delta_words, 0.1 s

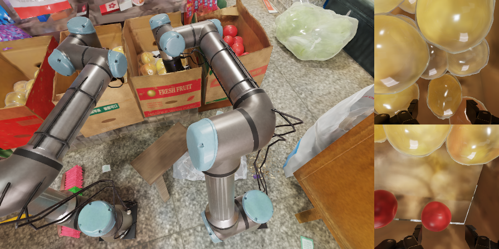R -40 698 628, 22 96 -20, 92 -14 36, 66. L -353 668 593, -2 100 -1, 100 2 8, 73. Camera 795, -1 85 52, 100 2 0

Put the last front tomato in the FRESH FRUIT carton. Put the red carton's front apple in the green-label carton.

R left 2 up 21 away 3 tipaway 1 open 1 L left 8 up 24 near 3 tipaway 0 close 1
